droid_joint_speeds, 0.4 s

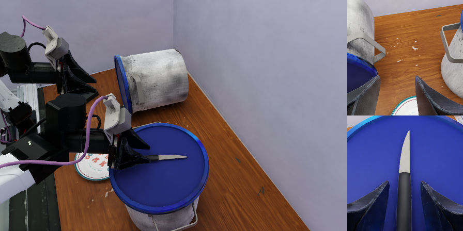R joints 34 78 69 -14 48 17, 383 -193 288, 92 -29 -25, -30 -95 1, 37. L joints -54 74 73 -17 -42 -9, 311 70 326, 96 -17 -22, -18 -98 -3, 39. Camera 319 -508 786, 26 60 -75, 92 -40 0

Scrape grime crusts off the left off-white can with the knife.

[-0.18, -0.27, -0.05, -0.17, -0.28, -0.14, 0.58, -0.19, 0.42, 0.31, 0.16, -0.09, 0.03, 0.53]
